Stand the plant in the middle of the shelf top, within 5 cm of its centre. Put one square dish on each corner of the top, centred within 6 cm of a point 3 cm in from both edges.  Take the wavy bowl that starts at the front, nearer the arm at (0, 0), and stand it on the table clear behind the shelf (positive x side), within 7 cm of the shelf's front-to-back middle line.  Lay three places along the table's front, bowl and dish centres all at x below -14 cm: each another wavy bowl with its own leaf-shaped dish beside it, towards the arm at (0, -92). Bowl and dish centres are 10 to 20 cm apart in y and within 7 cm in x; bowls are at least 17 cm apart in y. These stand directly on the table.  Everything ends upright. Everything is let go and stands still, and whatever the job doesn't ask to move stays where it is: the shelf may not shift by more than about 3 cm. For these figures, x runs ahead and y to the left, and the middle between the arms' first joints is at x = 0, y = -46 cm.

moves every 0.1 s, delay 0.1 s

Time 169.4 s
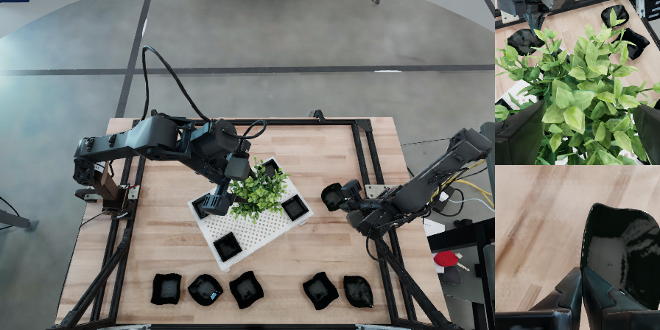C565 R579714312455584530456450574002 L503647302565574483471504404059

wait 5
R500500499500499499499
R499501496500495497499
R498500491500491496499
R496500487499486495499
R495500483499482494499
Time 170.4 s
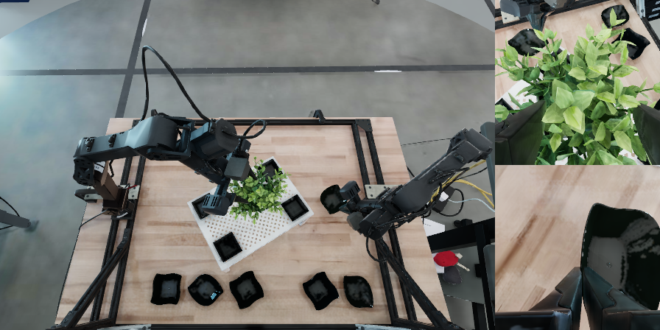C565 R578714309456586524446453570002 L503647302565574484471504404059

R494500480499479493499
R494499477499477494499
R493498476498475495499
R493497475498474495499
R492496475498474496499
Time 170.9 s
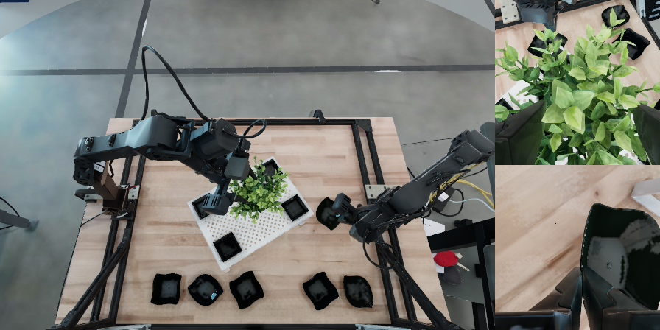C565 R576715298461592505417462541002 L503647302565574484471504404059

R493496476498474498499
R493496478498476500499
R494495480498478500499
R494495484498482501499
R496496488498487501499
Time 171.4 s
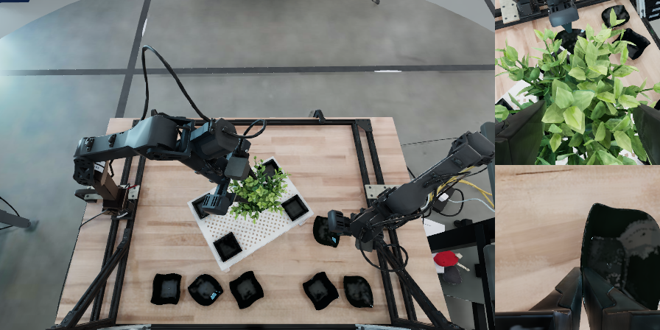C565 R573713288464592487407465510002 L503647302565574484471504404059

R497498493499492501499
R498498497500497501499
hold
hold
hold
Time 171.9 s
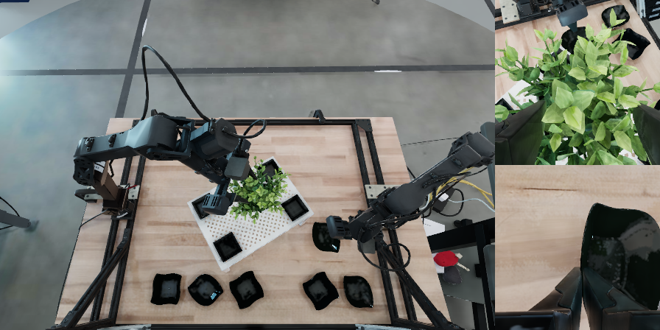C565 R572712286465592482407464501002 L503647302565574484471504404054

L500499500500500500460
L500500500500500500460
L500500500500500500460
hold
hold
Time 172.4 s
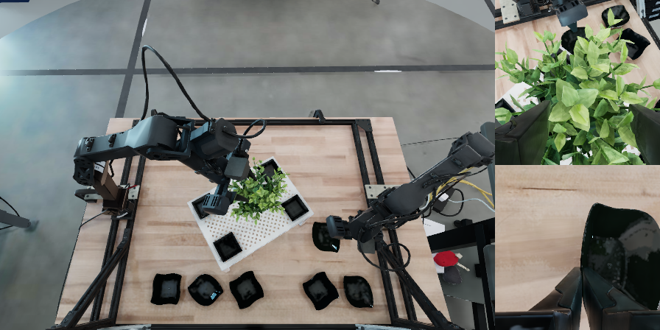C565 R572712286464592483407464501002 L503647302565574484471504404052

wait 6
R498500497500499500499
R491496490499495500499
R480494480499489501499
R470492471498484503499
R462493464497481504499
R457496460497479504499
